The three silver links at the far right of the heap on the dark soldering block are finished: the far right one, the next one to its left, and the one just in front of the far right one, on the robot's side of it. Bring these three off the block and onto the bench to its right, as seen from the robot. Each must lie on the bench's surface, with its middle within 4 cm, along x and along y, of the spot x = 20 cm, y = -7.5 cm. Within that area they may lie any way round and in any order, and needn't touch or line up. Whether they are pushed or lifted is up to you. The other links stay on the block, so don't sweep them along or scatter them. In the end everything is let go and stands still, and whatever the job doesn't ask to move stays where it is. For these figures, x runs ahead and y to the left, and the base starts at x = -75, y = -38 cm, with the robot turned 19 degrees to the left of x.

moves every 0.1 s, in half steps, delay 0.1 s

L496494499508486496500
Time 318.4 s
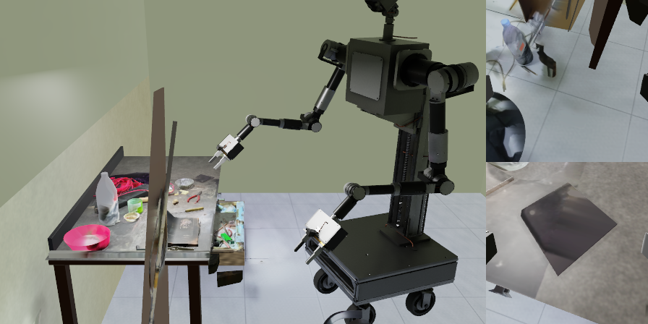C520 R465704795430567476467500595082e599667849 L554720608433570475466500594082e690669652 E500545

L494492504517472493500
L487486506519468494500
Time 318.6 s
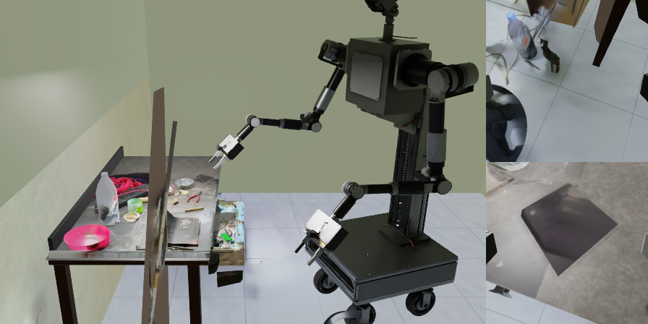C520 R465704795430567476467500594082e599667849 L554719607438574472456497590082e685670656 E500545

L487484508519468494500
L487480508519468494500
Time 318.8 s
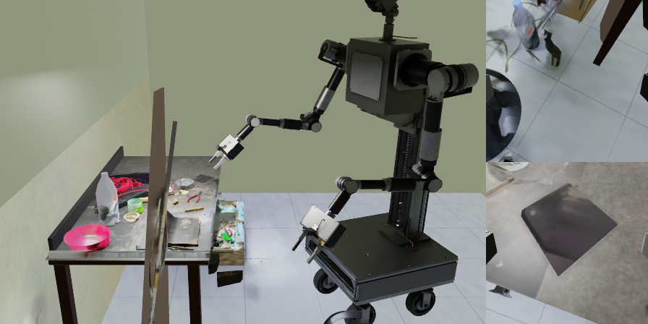C520 R465704795430567476467500594082e599667849 L553718607444577470446493584082e678669661 E500545

L485478507519468494500e440492507
L483476507519468494500e442490490
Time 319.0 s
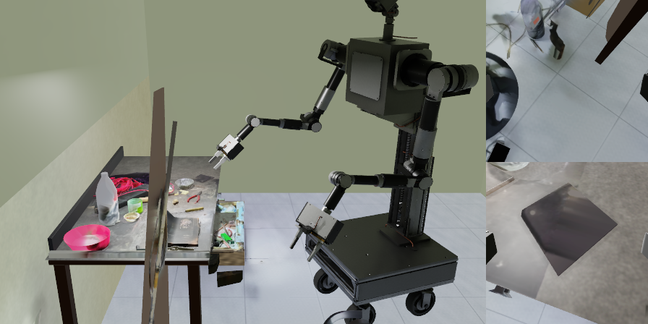C520 R465704795430567476467500594082e599667849 L552716607450581469435488575082e672669663 E500545

L483474505517470493500
L485472507517470493500
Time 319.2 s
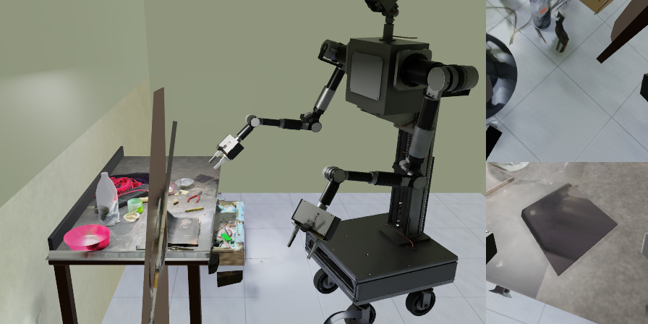C520 R465704795430567476467500594082e599667849 L551713607456584468426487566082e665667663 E500545

L485472507517470493500e442484484
L487482506512480496500e471492462
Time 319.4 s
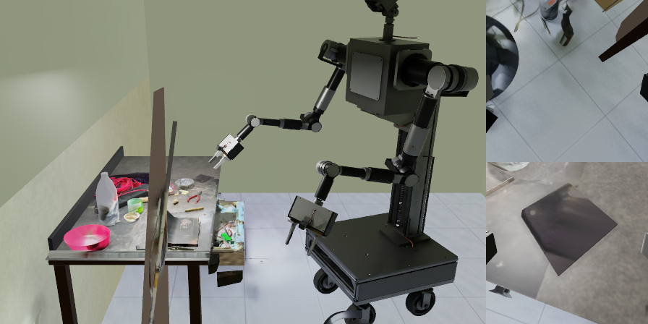C520 R465704795430567476467500594082e599667849 L550711608462587469418484556082e660666662 E500545

L491480501510482497500
L492476504515476495500
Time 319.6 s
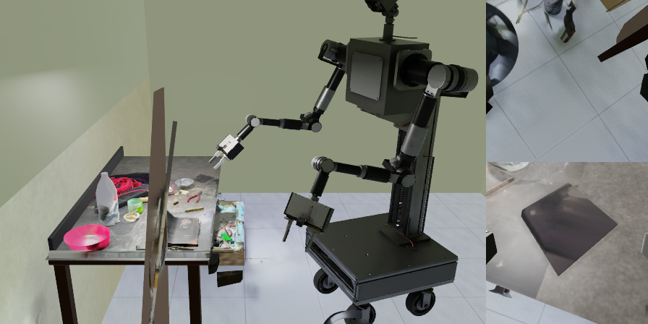C520 R465704795430567476467500594082e599667848 L550710607467589469415485550082e655664660 E500545

L491480507512482496500e468488476
L490480505511480498500e471488467
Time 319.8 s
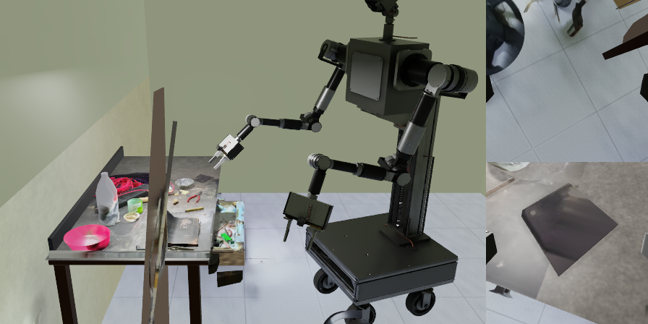C520 R465704795430567476467500594082e599667849 L548706608469591471411483542082e651663658 E500545

L493478502513476494500
L492480504510482495500
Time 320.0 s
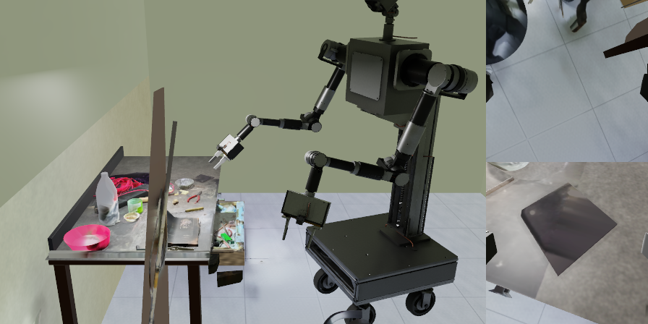C520 R465704795430567476467500595082e599667849 L548705607475593472407485533082e648661656 E500545

L491480507512480496500
L493478508517474495500e461478473
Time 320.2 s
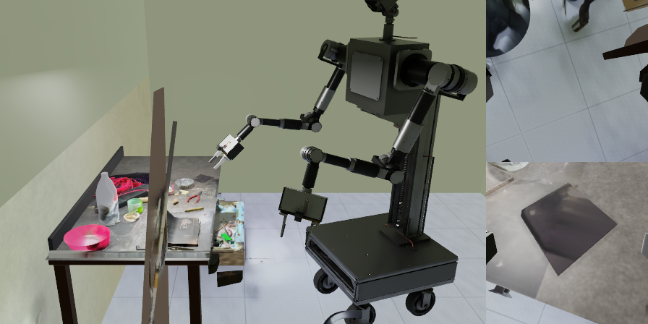C520 R465704795430567476467500595082e599667849 L549703607480595474404486525082e643659655 E500545

L492484506512482496500e477486462
L496480501510482495500
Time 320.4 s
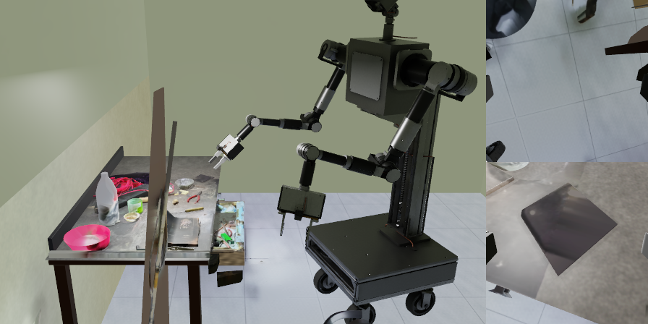C520 R465704795430567476467500595082e599667849 L547700607481596477403485517082e639657653 E500545

L498478506515472493500
L494476506517468493500
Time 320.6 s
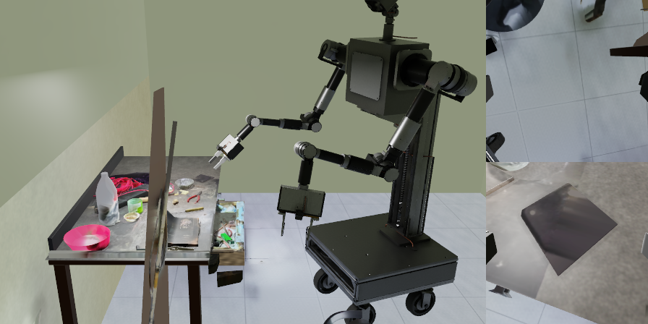C520 R465704795430567476467500594082e599667849 L548698607487597480401488506082e635654652 E500545

L492474506517468493500e458468475
L494476506520468492500e463468468
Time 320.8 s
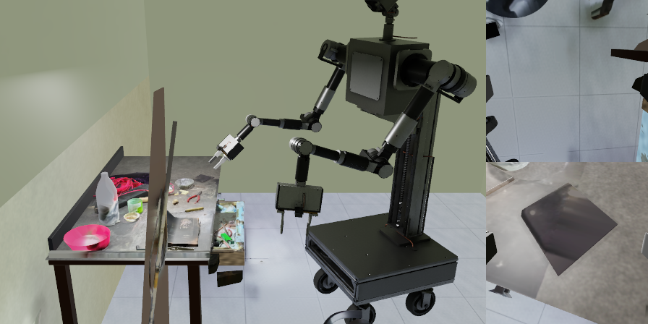C520 R465704795430567476467500595082e599667849 L547696608492599486401491493082e630651650 E500545

L496478501518468491500
L496482505517468493500
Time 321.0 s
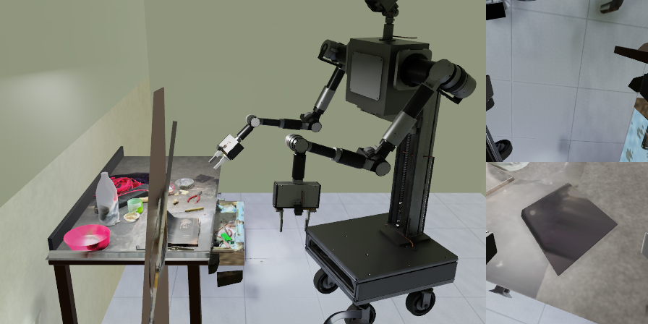C520 R465704795430567476467500595082e599667849 L547693607497600491402495480082e626647648 E500545

L498484506517468493500
L498492506512482496500e486484485
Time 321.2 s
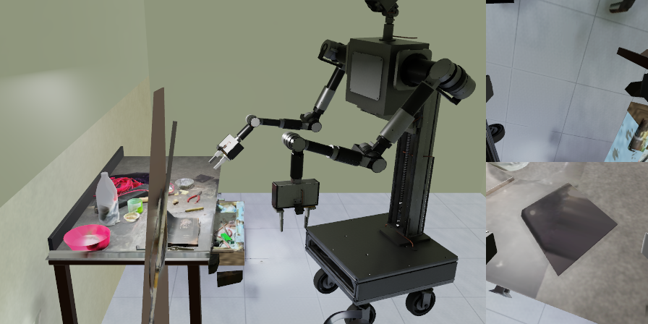C520 R465704795430567476467500594082e599667849 L547692607500600497405499468082e623644647 E500545

L497498503e501498485
hold
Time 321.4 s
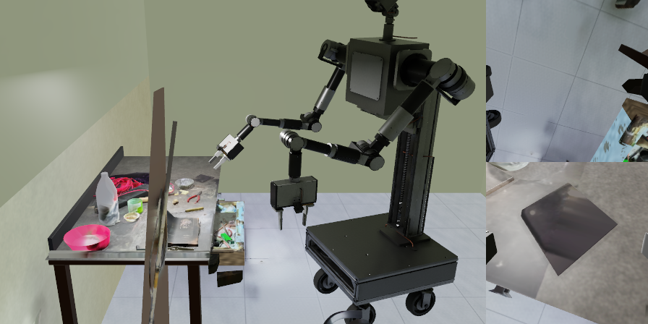C520 R465704795430567476467500595082e599667849 L546691608500600499406500466082e622643646 E500545

L501502504
L500502506
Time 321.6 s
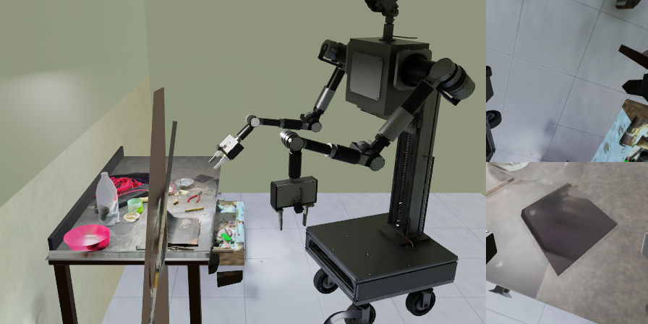C520 R465704795430567476467500595082e599667849 L546691608500600500406500466082e622643646 E500545

L500502506
hold
hold
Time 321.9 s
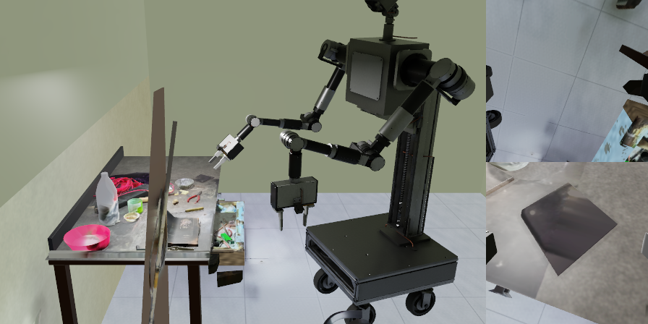C520 R465704795430567476467500595082e599667849 L546691608500600500406500466082e622643646 E500545

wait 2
B505499495
B510498491
B514497487
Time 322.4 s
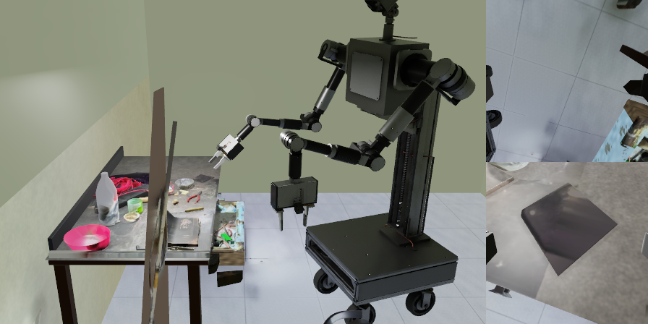C520 R465704796430567476468500595082e599667849 L546691608500600500406500466082e621643646 E500545

B518496485
B519496484
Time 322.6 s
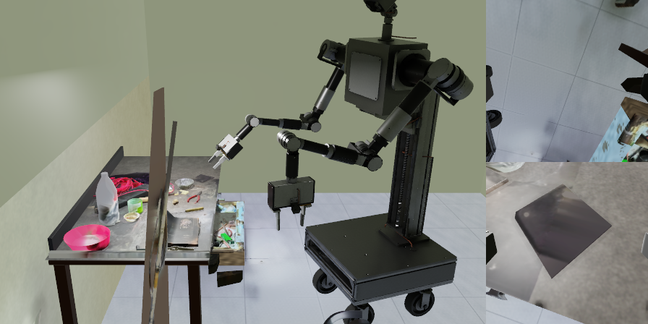C520 R463704798429567477469500595082e598667849 L542691609500600500405500468082e618643646 E500545

B519496483
B519496483
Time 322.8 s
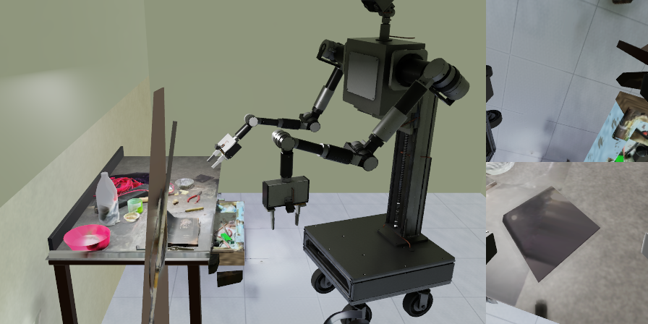C520 R461704800429567478470500595082e597667850 L537691611500600500405500469082e614643646 E500545

B519496483
B519495483
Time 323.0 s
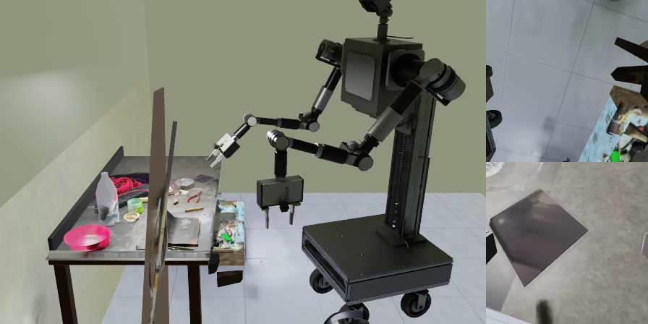C520 R460704803429567479472500596082e596667850 L533691613500600500404500471082e610643647 E500545

B519495483
B519495483
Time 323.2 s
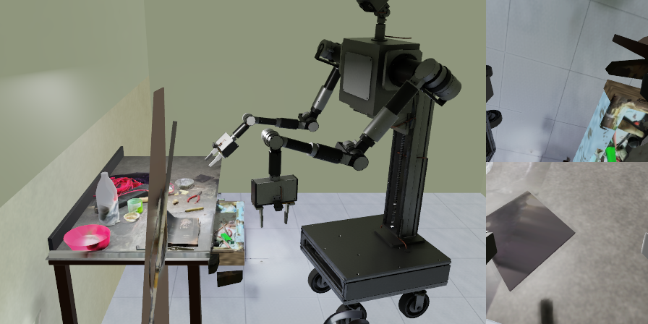C520 R458704806428567480473500596082e595667851 L528691615500600500404500472082e605643647 E500545

B519495483
B519496483
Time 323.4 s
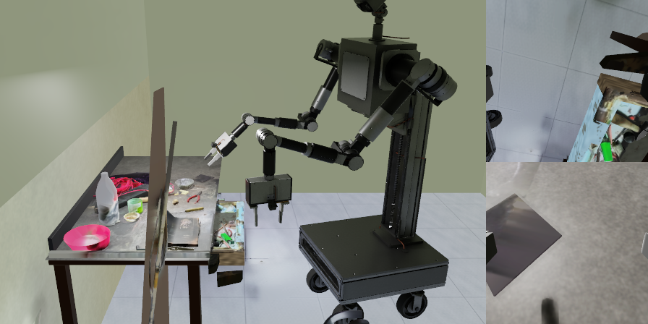C520 R456704809428567481475500597082e594667852 L523691616500600500404500474082e601643648 E500545

B520496483
B520496483
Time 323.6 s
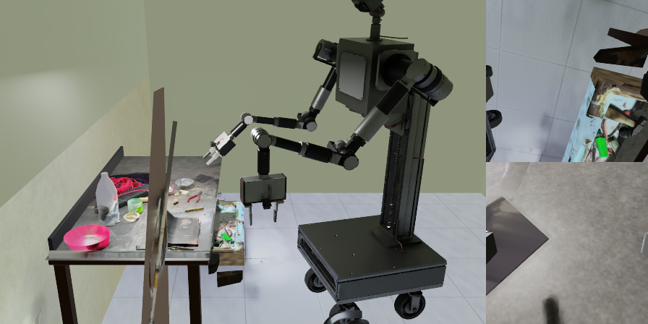C520 R455704812428567482476500597082e593667853 L519691618500600500403500475082e597643649 E500545

B520495483
B520495483
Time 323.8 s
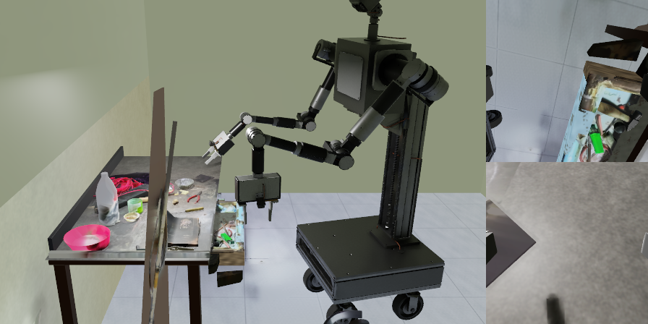C520 R453704815428567484478500597082e592667853 L514691620500600500403500477082e593643649 E500545

B519495483
B519495483
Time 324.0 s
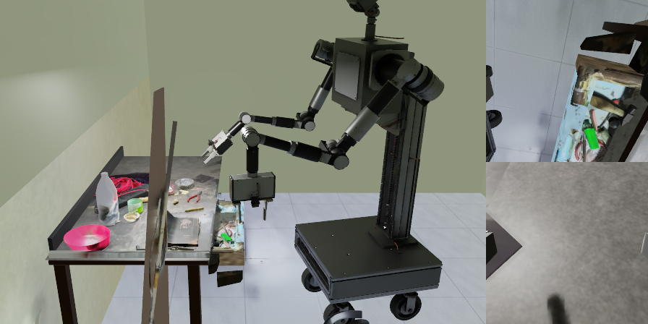C520 R452704818427567485479500598082e591667854 L509691622500600500402500478082e589643650 E500545

B519496483
B519496483
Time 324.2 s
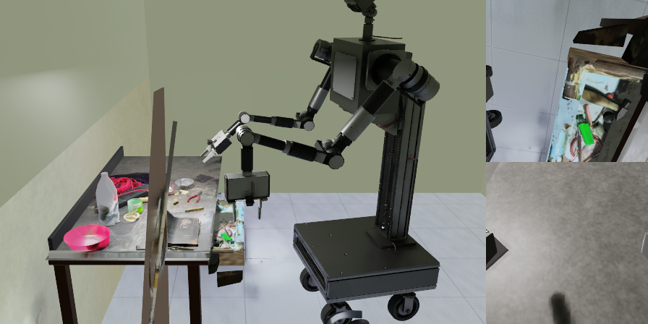C520 R450704821427567486481500598082e591667855 L505691625500600500402500480082e585643651 E500545

B519496483
B519496483
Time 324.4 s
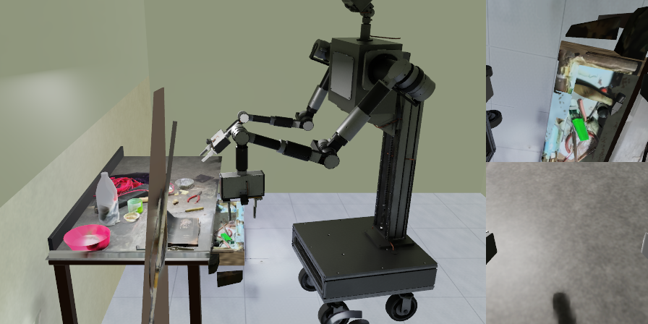C520 R449704824427567487482500598082e590667856 L500691627500600500402500481082e581643652 E500545

B519495483
B520495483
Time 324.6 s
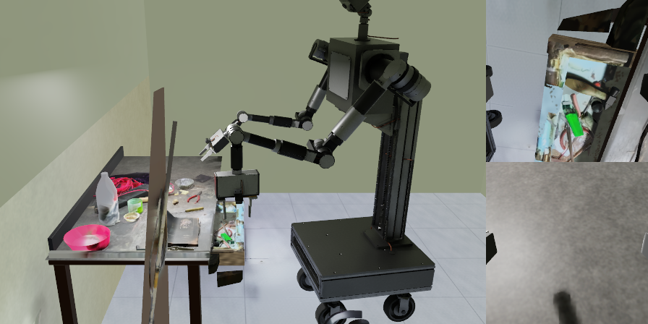C520 R447704827427567488484500599082e589667857 L496691629500600500402500483082e577643653 E500545

B520495483
B520495483
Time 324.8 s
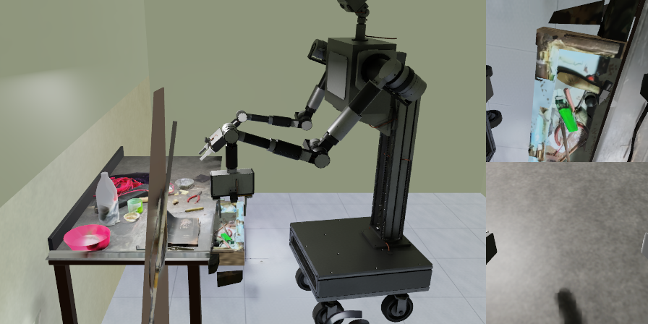C520 R446704830427567489485500599082e588667858 L492691631500600500401500484082e573643654 E500545

B520496483
B519496483
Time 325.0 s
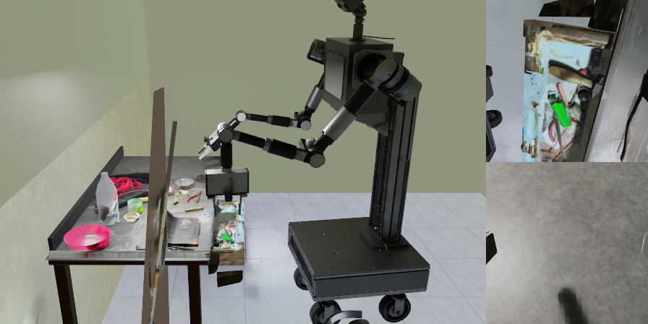C520 R445704834426567490487500599082e587667859 L487691634500600500401500486082e568643655 E500545

B519496483
B519496483
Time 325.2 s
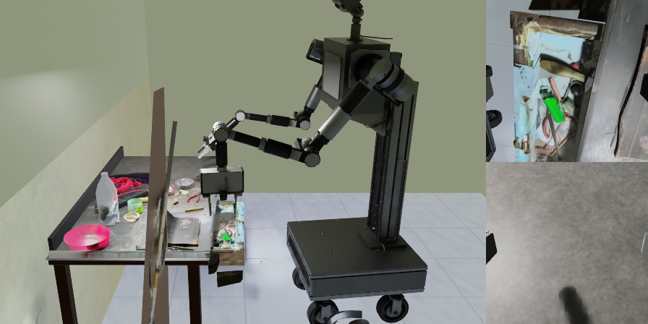C520 R444704837426567492489500599082e586667859 L483691636500600500401500487082e564643657 E500545

B519496483
B520495483
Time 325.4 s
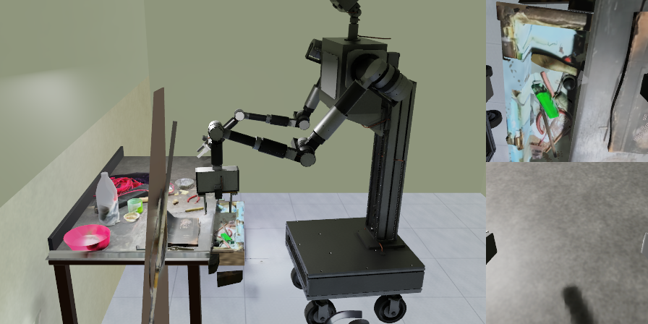C520 R442704840426567493490500600082e585667860 L478691639500600500401500489082e560643658 E500545

B520495483
B520495483
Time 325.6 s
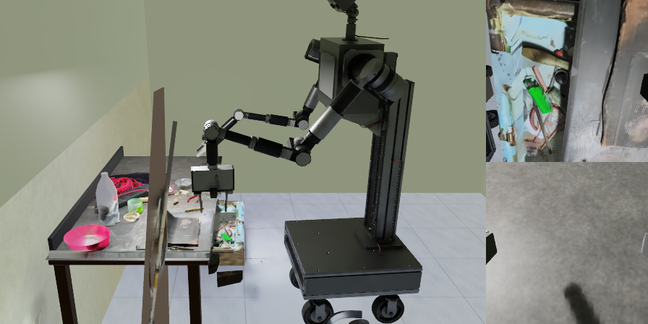C520 R441704843426567494492500600082e585667861 L474691642500600500400500490082e556643659 E500545

B520496483
B519496483
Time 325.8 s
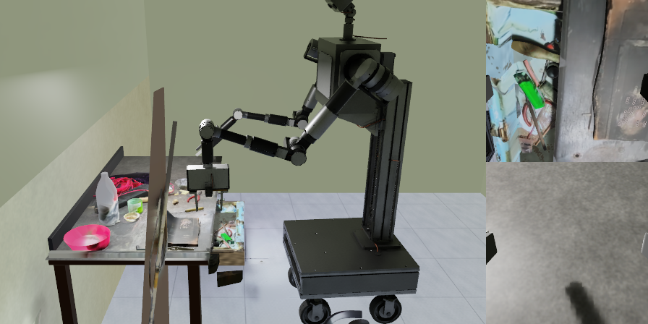C520 R440704846426567495493500600082e584667862 L470691644500600500400500492082e552643661 E500545

B519496483
B519496483
